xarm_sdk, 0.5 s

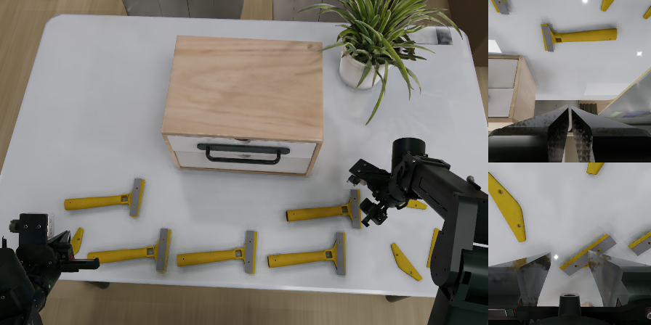R 437 -322 53, 7 5 -100, -69 72 -1, 48. L 313 319 235, 75 0 -67, 0 100 1, 3. Camera 154 -14 969, 39 1 -92, 1 -100 -1
right.set_servo_cartesian([437.1, -321.9, 52.9, -179.3, 4.8, -135.9])
right.set_gripper_position(478)
left.set_servo_cartesian([313.0, 319.2, 235.0, 179.4, 48.2, 179.3])
left.set_gripper_position(33)

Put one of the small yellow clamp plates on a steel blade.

right.set_servo_cartesian([463.2, -410.4, 43.6, -179.8, -0.2, -119.1])
left.set_servo_cartesian([313.0, 319.1, 235.0, 179.4, 48.2, 179.3])
left.set_gripper_position(30)
